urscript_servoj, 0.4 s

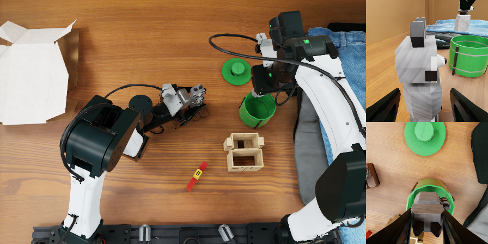R joints 9 102 86 -62 -2 -2, 372 -194 149, 21 5 -98, 18 -98 -1, 32. L joints -24 129 39 81 38 7, 371 -28 68, 46 -88 -11, -89 -46 -3, 55. Camera 29 35 866, 32 -3 -95, -1 -100 2
servoj([0.1494, 1.7794, 1.5027, -1.0871, -0.0334, -0.0383]) # right
rq_move(164) # right
servoj([-0.4271, 2.2441, 0.6818, 1.4164, 0.6619, 0.1146]) # left
rq_move(102) # left

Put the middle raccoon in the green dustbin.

servoj([0.1582, 1.7656, 1.4741, -1.0851, -0.0105, -0.0427]) # right
rq_move(182) # right
servoj([-0.4223, 2.2825, 0.6808, 1.3769, 0.6623, 0.1410]) # left
rq_move(100) # left
